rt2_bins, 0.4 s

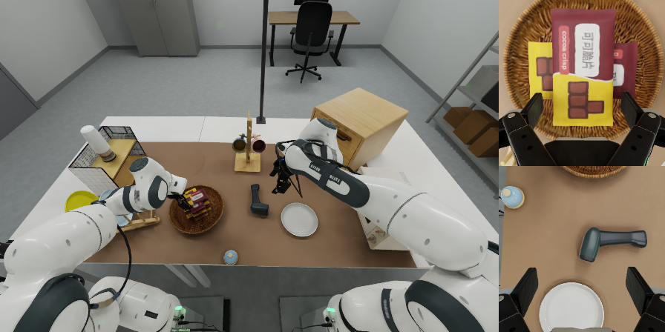R 415 -72 267, -3 41 -91, 100 3 -1, 87. L 419 327 124, 15 -21 -97, -84 -54 -2, 87. Camera -81 17 964, 65 1 -76, 1 -100 -1

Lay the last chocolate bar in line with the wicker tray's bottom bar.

0 128 128 128 128 128 128 0 128 130 128 129 128 128 0
